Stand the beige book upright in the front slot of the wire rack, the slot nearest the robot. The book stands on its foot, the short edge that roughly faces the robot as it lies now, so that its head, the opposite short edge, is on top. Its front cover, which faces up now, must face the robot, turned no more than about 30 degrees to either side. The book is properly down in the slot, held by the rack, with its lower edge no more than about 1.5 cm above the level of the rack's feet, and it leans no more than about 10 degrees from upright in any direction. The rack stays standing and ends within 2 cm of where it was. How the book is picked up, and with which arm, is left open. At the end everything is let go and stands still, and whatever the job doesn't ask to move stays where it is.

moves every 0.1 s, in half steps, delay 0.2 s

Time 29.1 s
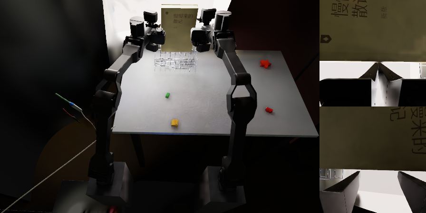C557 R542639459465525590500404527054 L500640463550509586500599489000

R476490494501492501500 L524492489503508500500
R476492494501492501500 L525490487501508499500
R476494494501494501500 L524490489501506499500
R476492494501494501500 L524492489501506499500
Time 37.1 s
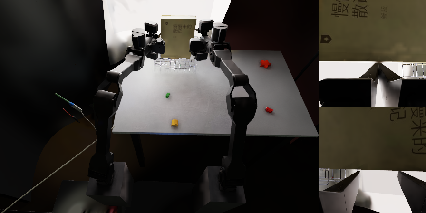C557 R542652458465525590501404527054 L500653462549510586499599489000

R476526494501492501500 L524524489503508500500
R476524494501494501500 L524524489503508500500
R476514494501494501500 L526514489501508499500
R474514496501492501500 L525514490500506500500
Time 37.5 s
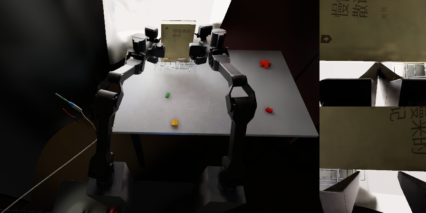C557 R543658458465525590501404527054 L500659462550509586499599490000

R476516494501492501500 L526514489501506499500
R474520493500494500500 L524518489503508500500
R473516494500494500500 L524516489501508499500
R473514494501492501500 L524512489500508500500
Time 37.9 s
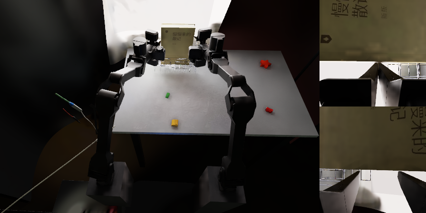C557 R543663458465525590501404527054 L500663462549509587499599490000

R477512495501492501500 L526510489501508499500
R476510494501492501500 L526510489503508500500
R476510494501494501500 L526510489503506500500
R476510494501494501500 L524506489501506499500
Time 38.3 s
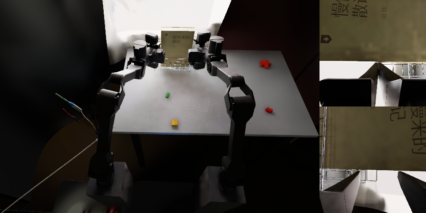C557 R542667458465525590501404527054 L500667462550509586499599490000

R474506496501494501500 L524504489501508499500
R474502496501492501500 L525500490500508500500
R476500494500492500500 L522500490500508500500
R474500493500494500500 L524500489501508499500
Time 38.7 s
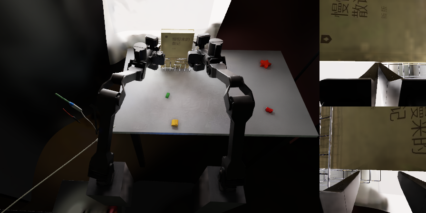C557 R542669458465525590501404527054 L500670462549509587499599490000

R476502494501494501500 L524502489501506499500
R476502494500494503500 L525500490503506500500
R474500496500492503500 L525498490500508500500
R474502496500492500500 L524500489500508500500
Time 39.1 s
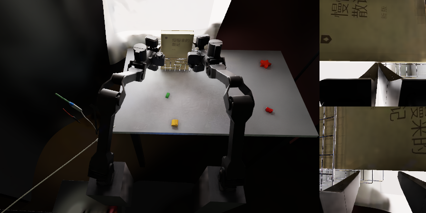C557 R542671458465525590501404527054 L500671462549510586499599489000

R476502494500494500500 L525502490500508500500
R476500494501494501500 L525500490501508499500
R476502494501494501500 L525500490501506499500
R474502496500492500500 L526504489500508500500
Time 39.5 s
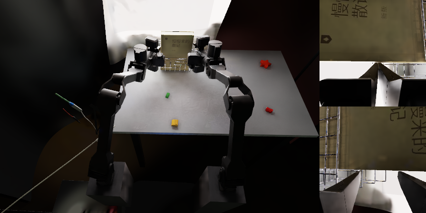C557 R542672458465526590501404528054 L500673462549511586499599488000

R474506496499492501500 L525504487500508500500
R476504494499494501500 L525504487500508500500
R477504495500494500500 L524502489500508500500
R476502494500494500500 L525502490500508500500
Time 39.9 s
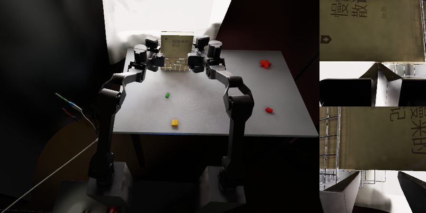C557 R542672458465525590501404527054 L500673462549510586499599489000

R476502494499492501500 L526502489500508500500
R476502494499492501500 L526502489500506500500
R476502494499494501500 L526502489500506500500
R476500494499494501500 L526502489500508500500
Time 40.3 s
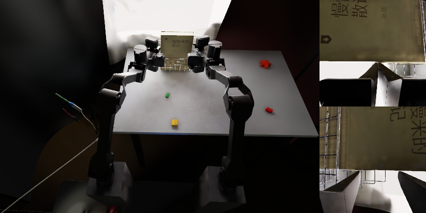C557 R542672458465525590501404527054 L500673462549510586499599489000

R476502494500494500500 L525502487500508500500
R476502494501494501500 L524500489500508500500
R476502494499492501500 L526502489497508500500
R477502495499492501500 L526502489499508499500
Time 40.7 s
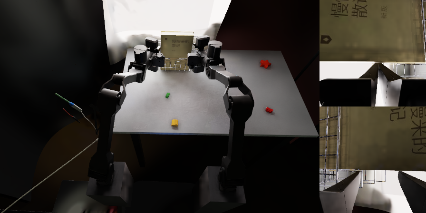C557 R542672458465525590501404527054 L500673462549509587499599490000

R477502495499494501500 L526502489500508500500
R476500494 L526500489500508500500
R476502494499494501500 L526502489500508500500
R476504494499494501500 L525502487500508500500
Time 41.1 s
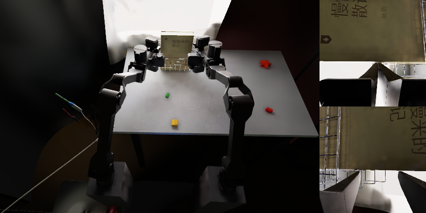C557 R542672458464525590501404527054 L500673462549510587499599489000

R476502494500494500500 L525500487500508500500
R476502494499492501500 L526502489500508500500
R476502494499492501500 L525502490500508500500
R484504497499496501500 L514504494499504501500
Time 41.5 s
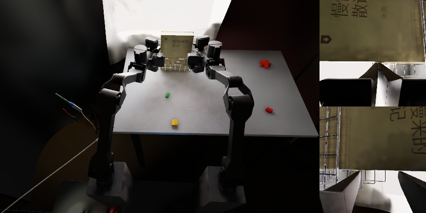C557 R542672458465525590501404527054 L500673462549509587499599490000

R493508499499500501500 L504506498497500500500
R500508500499502499500 L497506500497498500500
R509506502499504499500 L490504505499496501500
R506504503 L493506502
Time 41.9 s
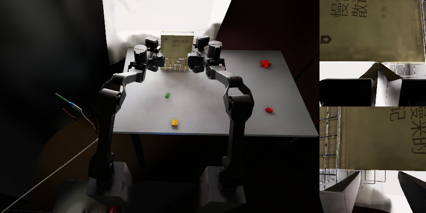C557 R542672458465525590501404527054 L500673462549510587499599489000

R507506498 L490504502
R515504498 L483504501
R516498488 L481496491
R510490480 L485490481
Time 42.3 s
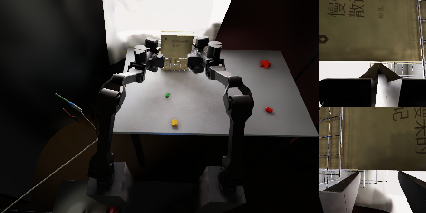C557 R543674458464526590501404528054 L499674462549511587499599488000

R507488477 L490486478
R506490478 L492490479
R506492481 L492492482
R505490483 L493490483
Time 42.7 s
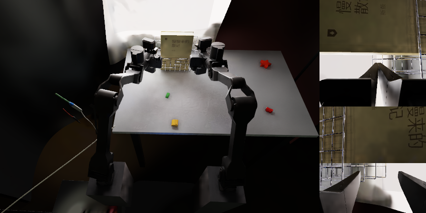C557 R545672454464526590501404528054 L496672458549511587499599488000

R504494487 L494492489
R504494487 L497494489500500500540
R504494487 L495494488500500500540
R501494487 L495496488500500500534
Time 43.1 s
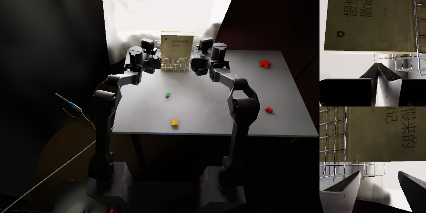C557 R545670451464526590501404528054 L495670456549511587499599488004

R502494489 L497496489500500500512
R501494490 L495496490
R502496491 L497494492
R502494491 L497496492
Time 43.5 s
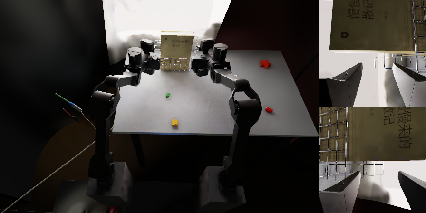C557 R546669448464526590501404528054 L494669453549511587499599488044

R502498491 L497496492
R501496490 L497496492
R502496491 L497496492
R502498491 L497494492
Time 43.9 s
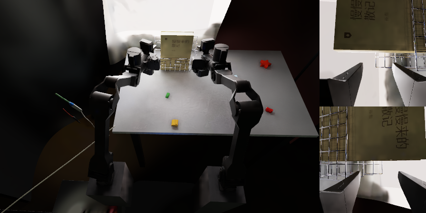C557 R546668447464526590501404528054 L494669452549511587499599488043

R502496491 L497496492
R500498492 L498496493
R501494493 L497496492
R502496491 L497496492
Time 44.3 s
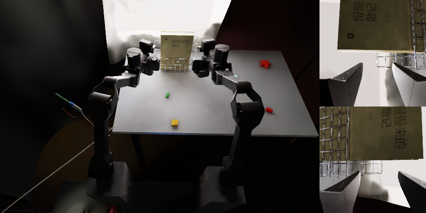C557 R546668445464526590502404528054 L493668450549511587499599488043

R503498494 L498498496
hold
hold
hold
